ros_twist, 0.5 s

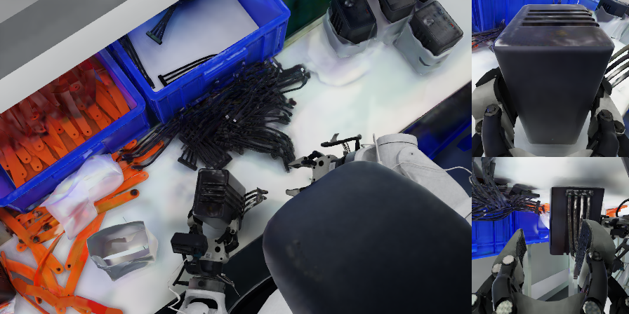R 300 -162 108, 47 58 -67, -79 61 -2, 58. L 346 7 93, 73 -68 1, -66 -70 27, 77. Camera 132 112 1298, 23 -17 -96, -59 -81 0

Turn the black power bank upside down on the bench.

right_twist: {linear: {x: -0.005, y: -0.035, z: 0.001}, angular: {x: 0.00, y: 0.00, z: -0.01}}
right_gripper: {position: 0.060}
left_twist: {linear: {x: -0.027, y: -0.028, z: -0.009}, angular: {x: 0.34, y: -0.30, z: 0.00}}
left_gripper: {position: 0.036}
